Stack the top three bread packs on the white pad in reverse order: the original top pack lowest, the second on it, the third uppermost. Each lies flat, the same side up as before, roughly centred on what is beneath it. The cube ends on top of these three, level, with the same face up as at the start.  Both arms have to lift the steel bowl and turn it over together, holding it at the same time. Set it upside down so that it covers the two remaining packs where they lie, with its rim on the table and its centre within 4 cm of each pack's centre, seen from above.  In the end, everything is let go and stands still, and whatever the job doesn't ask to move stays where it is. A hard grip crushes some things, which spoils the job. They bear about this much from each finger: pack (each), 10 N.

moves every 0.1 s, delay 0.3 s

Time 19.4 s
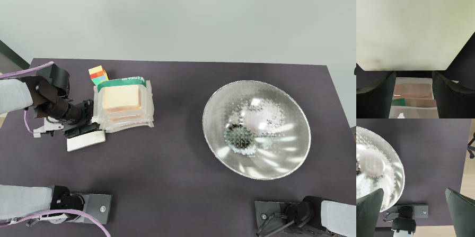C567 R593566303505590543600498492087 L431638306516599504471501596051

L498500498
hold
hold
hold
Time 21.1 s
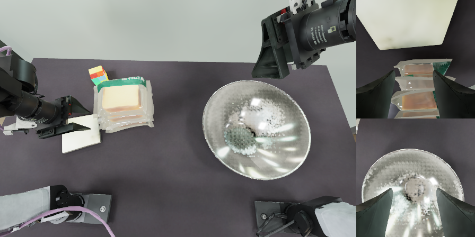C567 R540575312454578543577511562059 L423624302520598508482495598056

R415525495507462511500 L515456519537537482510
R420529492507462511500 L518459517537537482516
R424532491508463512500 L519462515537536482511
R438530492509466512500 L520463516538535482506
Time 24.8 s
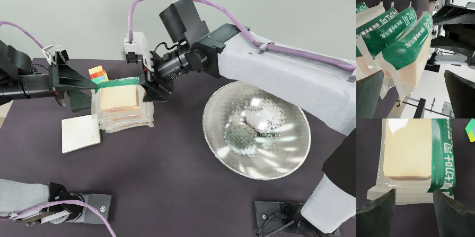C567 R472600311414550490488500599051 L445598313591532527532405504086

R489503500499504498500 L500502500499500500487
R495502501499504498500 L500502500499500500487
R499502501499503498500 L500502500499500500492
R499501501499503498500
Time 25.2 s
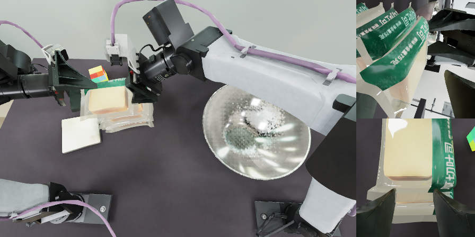C567 R466601310414550490488500599051 L445597313591532527532405504084

hold
R500502501
R500502500 L500500500500500500485
R500502500 L500500500500500500485
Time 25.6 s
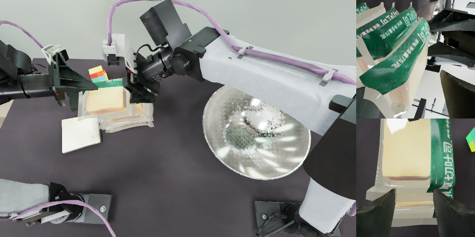C567 R465601310414551491489500599051 L445598313591533526533406504074

L500500500500500500491
hold
hold
hold
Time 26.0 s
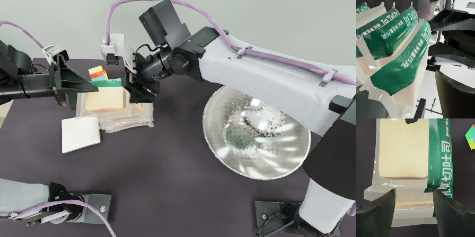C567 R465601310415552492492501600051 L445598313591533526533406504060

L500500500500500500486
L500499500500500500486
L500499500500500499492
hold
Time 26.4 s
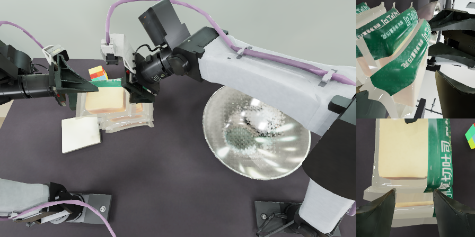C567 R465601310415552492492501600051 L445598313591533526533406504057

hold
hold
L500499500501500500489
L500499500501500500489
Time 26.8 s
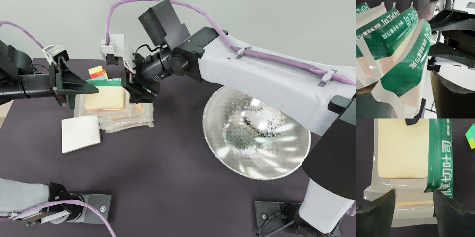C567 R465601310415552492492501600051 L445598313591533526533406505047

L500499500500500500493
hold
hold
hold
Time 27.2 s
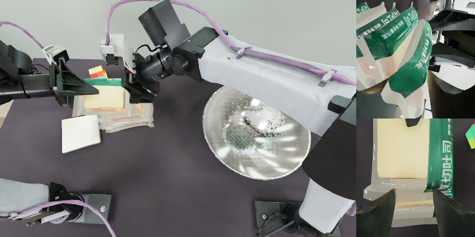C567 R465601310415552492492501600051 L445598313591533526533406504037

L500500500500500500491
L500500500500500500491
L500500500500500500493
hold
hold
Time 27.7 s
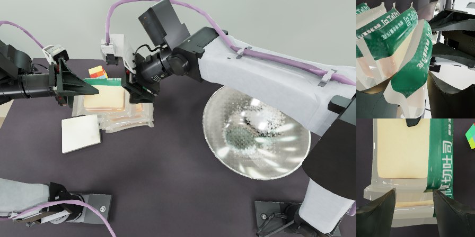C567 R465601310415552492492501600051 L445598313591533526533406504034

hold
L500500500500500500506
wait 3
R514500502500499500500 L499487500500500500508
R528500505500498500500 L499474499
R539501507501496501500 L483467499500495501500
R549500510501496501500 L467465497500489502500
R540505507502497501500 L442478493502482504500
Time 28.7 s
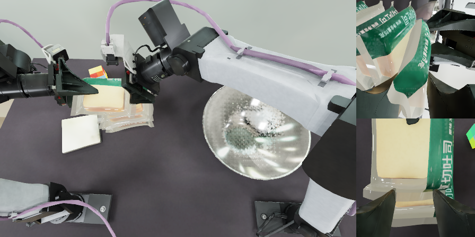C567 R465602310415553491491502600051 L445596313591533525532406507031

R526511503503498502500 L426492488504479507500
R513515498503498502500 L425519481506482509500
R506513495502498502500 L430540477506487511500
R506505496 L450564473505495509500
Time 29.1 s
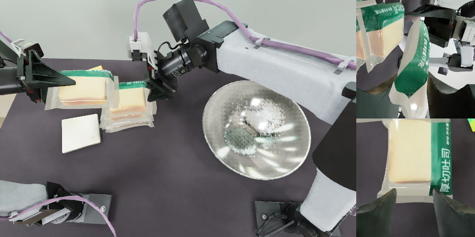C567 R477605314416553489489504599051 L433586311587532536527406519031

R506501495 L468578467504500507500
R506499496 L488580470503505505500
R506499496 L496574476504506504500
R506499496 L503558482503506503500
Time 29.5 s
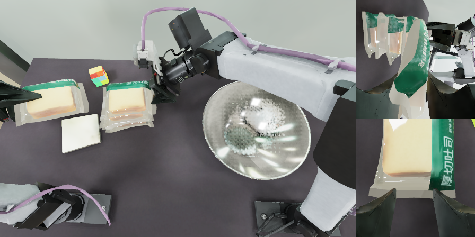C567 R478609314415552489488502599051 L410596305577535554529406520031

R506499496 L505546485502504502500
R505496497 L506534489
R503492499 L506527490
R501491500 L506517490497501499500
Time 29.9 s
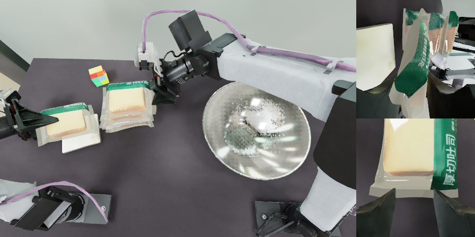C567 R478611314416552488488503599051 L407618301577535552533407514031

R501493500 L506510490496501498500
R501497501 L505507491497501498500
L505507491497500499500
R501502501 L505506491497500499500
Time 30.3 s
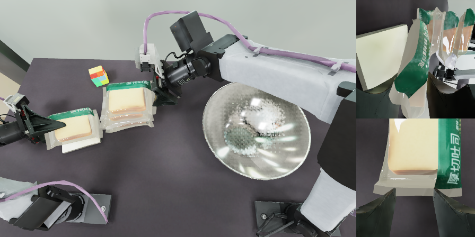C567 R479610313415552488487502599051 L407625300577535552534407512031

R501502501 L505505491497500499500
R501502501 L503503493497500499500
R501502501 L501502496
R501502501 L501501498
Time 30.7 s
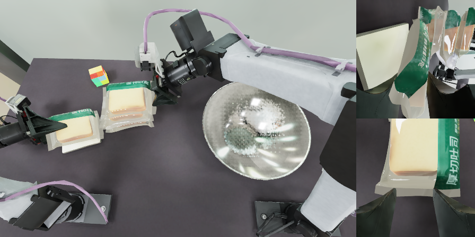C567 R478609313415551488487501599051 L408626299578535552534407513031

hold
hold
hold
hold
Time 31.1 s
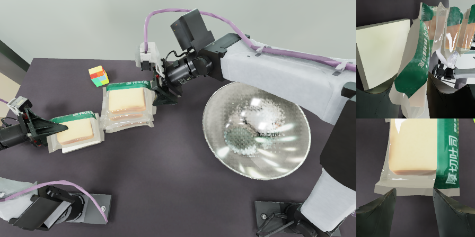C567 R479609313415551488487501599051 L409627298578536551534407514031

hold
L500500500500500500521
L500500500500500500521
L500500500500500500513
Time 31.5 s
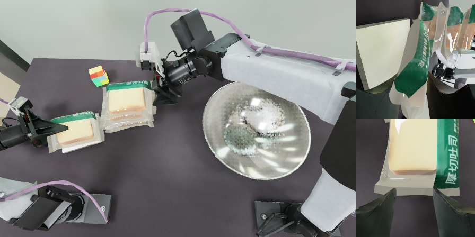C567 R479609313415551488487501599051 L409627298578536551533407515031

hold
hold
hold
L490497496500500502500
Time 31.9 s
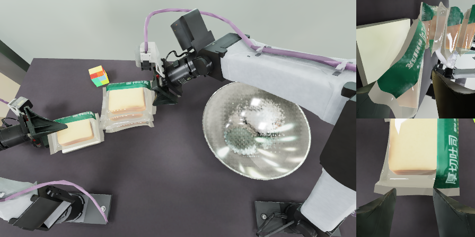C567 R479609313415551488487501599051 L409627298578536551533407515051

L480494491499500504500
L470492488498501507500
L464493488499502511500
L467484489500504510500
L472474490499505509500
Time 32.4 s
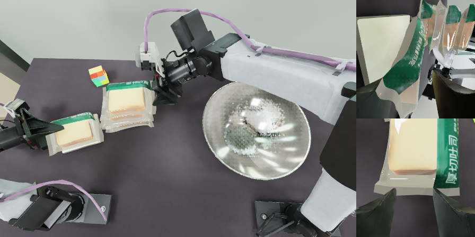C567 R479609313415551488487501599051 L406625296577537552532407518051

L497466505501509508518
L521460518502511507518
L546462531503513503529
L558467540503513499519
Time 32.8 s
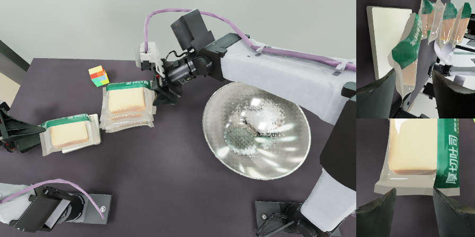C567 R479609313415551488487501599051 L397619293576542550536409522055

L565475543504511494511
L569479542503509490500
L567481534501508488500
L564480526499507487500
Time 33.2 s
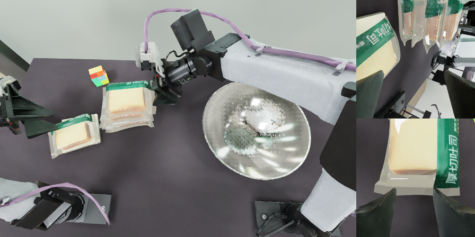C567 R479609313415551488487501599051 L412611302582545537544411511086

L552482517498503489500
L542484511498501491500
L529484505496499493500
L521485503495498494500
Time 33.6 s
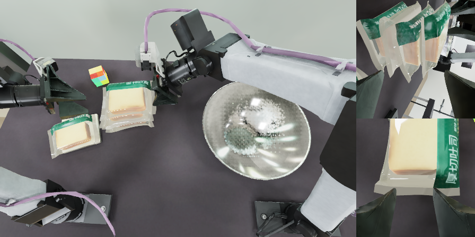C567 R479609313415551488487501599051 L432610313589538527539408502086

L513487501496499495500
L509488499497500496500
L506489499500500497500
L506490500
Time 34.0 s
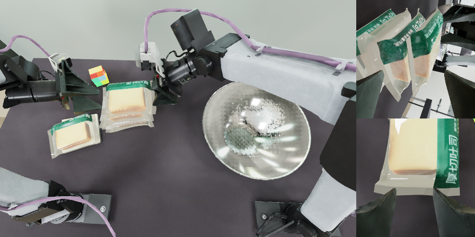C567 R479609313415551488487501599051 L440609315590535526536407504086

L506490499
L505490500503501498500
L504492500503501499500
L503495500
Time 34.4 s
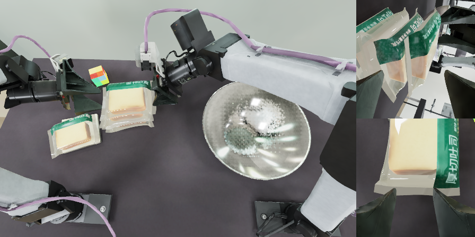C567 R479609313415551488487501599051 L441608315590535526534406507086

L501498500
hold
hold
hold
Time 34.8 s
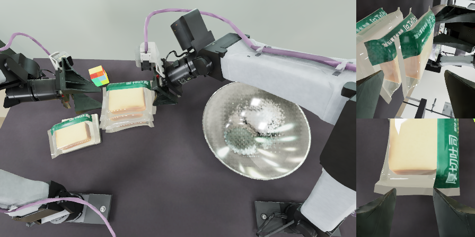C567 R479609313415551488487501599051 L442606315591533526533406505086

R491500501500502500500
R483500501500504500500
R476499501500504499500
R470498497500503499500
R466494496
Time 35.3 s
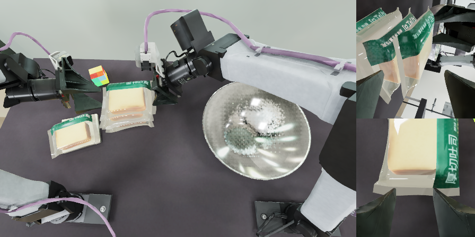C567 R478609314415551489488501599051 L442606315591533526533406505086

R466492497
R469491498
R471491499
R479493499 L500500500500500500495
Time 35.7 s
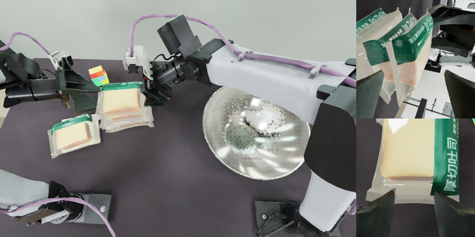C567 R471611313416553490490502599051 L442606315591533526533406505086

R486493499 L500500500500500500495
R491493500 L500500500500500500495
R492493500 L500500500500500500495
R492492500 L500500500500500500495
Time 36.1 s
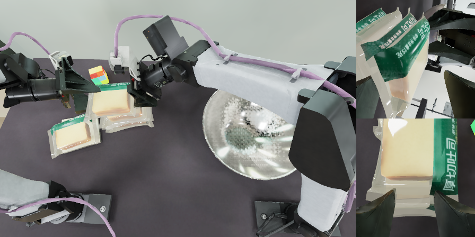C567 R465611312416553491490502600051 L442606315591533526533406504084

R492492500 L500500500500500500495
R493493500 L500500500500500500495
R495495499
R497497499
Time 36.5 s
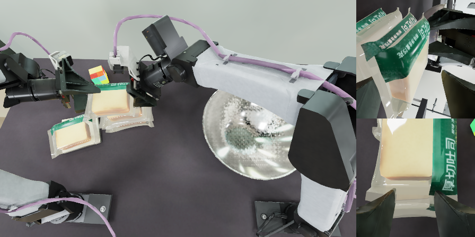C567 R464611313416553492491502600051 L442606315591533526533406504078

R499498499
hold
hold
L500500500500500500495
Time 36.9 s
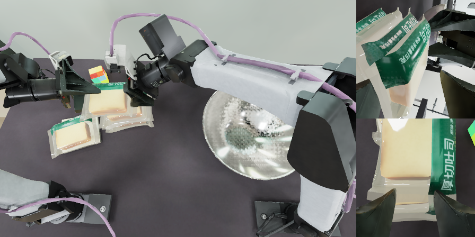C567 R463610312415552492492501600051 L442606315591533526533406504074

L500500500500500500495
L500500500499500500495
L500500500500500500495
L500500500500500500495
L500500500500500500495
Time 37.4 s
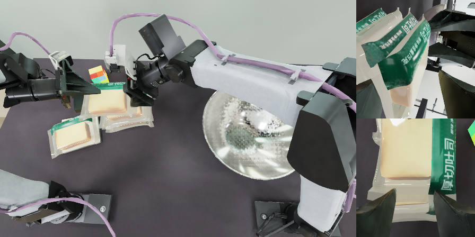C567 R463610312415552492492501600051 L442606315591533526533406504070

L500500500500500500495
L500500500500500500495
hold
hold
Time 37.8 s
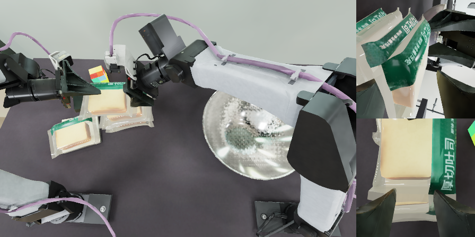C567 R463610312415552492492501600051 L442606315591533526533406504063

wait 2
L500500500500500500495
L500500500500500500495
L500500500500500500495
L500500500500500500495
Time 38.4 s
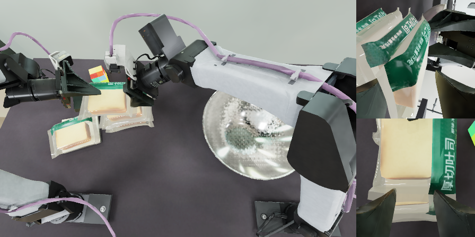C567 R463610312415552492491501600051 L442606315591533526533406504059

L500500500500500500495
L500500500500500500495
hold
hold
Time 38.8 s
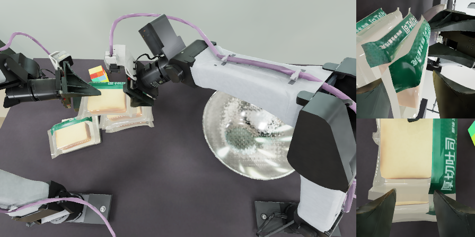C567 R463610312415552492491501600051 L442606315591533526533406504053

hold
hold
hold
L500500500500500500495
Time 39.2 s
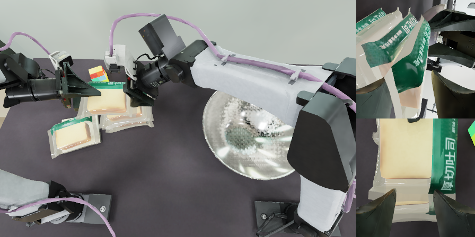C567 R463610312415552492491501600051 L442606315591533526533406504049

L500500500500500500495
L500500500500500500495
L500500500500500500495
L500500500500500500495
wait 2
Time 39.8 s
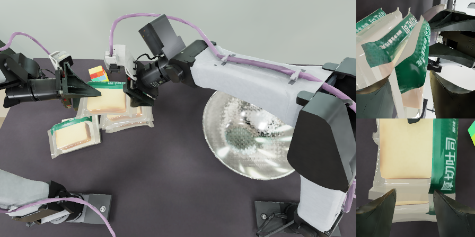C567 R463610312415552492491501600051 L442606315591533526533406504043

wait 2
L500500500500500500495
L500500500500500500495
L500500500500500500495
L500500500500500500495
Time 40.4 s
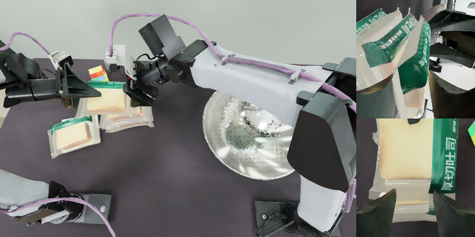C567 R463610312415552492491501600051 L442606315591533526533406504039

L500500500500500500495
L500500500500500500495
L500500500500500500507
hold
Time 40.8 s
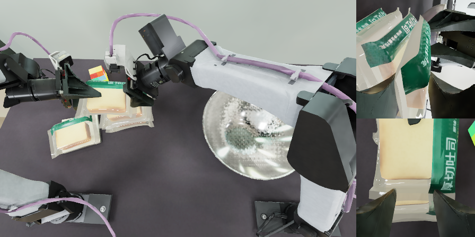C567 R463610312415552492491501600051 L442606315591533526533406504036

hold
hold
R511494501 L499488500
R522488503 L499475500
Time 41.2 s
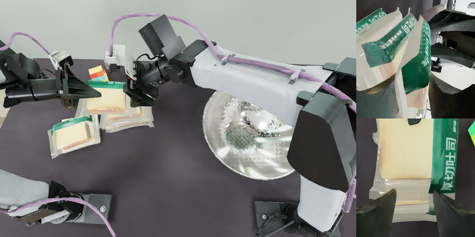C567 R463610312415552492491501600051 L442606315591533526533406504035

R526485503495507501500 L485466497500497500500
R526484505492514501500 L471462496503494502500
R518487499485524502505 L446476489505488504500
R511491492478531501505 L429491483507484507500
R505492485472537502510 L426516476509484510500
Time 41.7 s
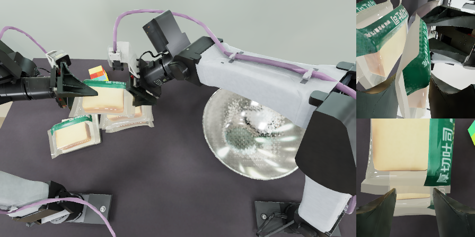C567 R465606312414551493493502600051 L441599313592532524529405513034

R498489478469539504507 L431535473509487512500
R494487473469541507512 L453552474507493509500
R494487475469542509508 L473562475503497505500
R496490478469544511512 L489557482503501503500
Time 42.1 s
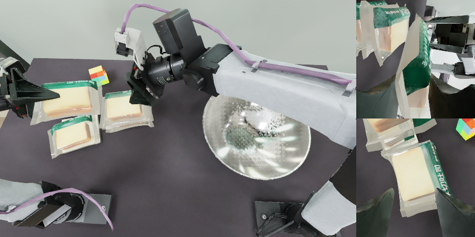C567 R466598310410544507516517597060 L419595306583534545528406518034

R498493482470545513508 L495546488
R501499487471545515515 L499534493
R503502491472545517511 L500527495
R506509497473545518506 L501517496
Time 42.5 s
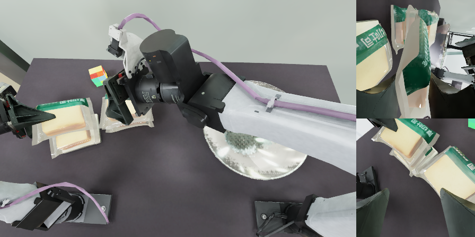C567 R460590297410537525541545580074 L409612300578536552533407515034

R508515500475546519500 L501511496
R510523505476546520500 L501508496
R513530509477545521500 L500507496
R516543515478545522500 L500507496
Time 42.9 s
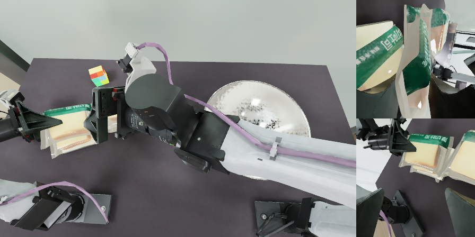C567 R455587288417530547552571548086 L409618300578536552534407512034

R518559517479544521500 L500507496
R524572518479542519500 L500506497
R530572518481540519500 L500503498
R534561520485536519500
